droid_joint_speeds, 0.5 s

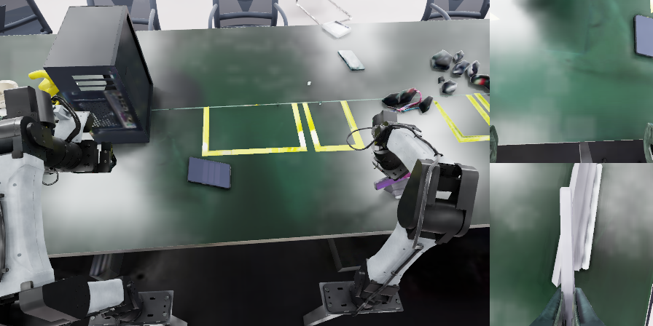R joints -13 103 75 -52 34 50, 329 -482 106, 1 -57 -82, -91 -34 22, 8. L joints 13 77 98 -84 5 12, 274 357 306, 46 1 -89, 0 -100 -1, 98. Camera -109 17 837, 56 -3 -83, -5 -100 0

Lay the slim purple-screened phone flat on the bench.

[0.39, 0.25, 0.15, -0.15, 0.26, -0.17, 1.00, 0.00, 0.00, 0.00, 0.00, 0.00, 0.00, 0.00]
